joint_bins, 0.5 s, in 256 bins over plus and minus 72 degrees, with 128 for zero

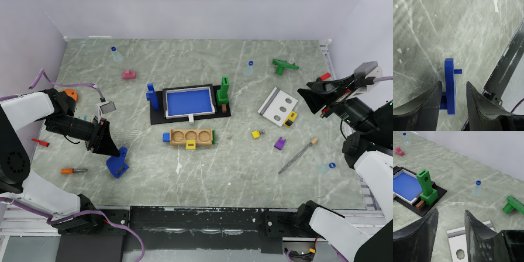R joints -24 70 30 38 -64 -1, 339 -295 233, 78 63 0, 63 -78 0, 33. L joints 16 102 55 -65 46 57, 209 260 61, -4 -77 -64, -50 -54 68, 30. Camera 1 -1 720, 39 1 -92, 1 -100 0

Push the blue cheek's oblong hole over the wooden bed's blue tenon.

128 128 128 128 128 128 95 128 127 127 129 128 128 82
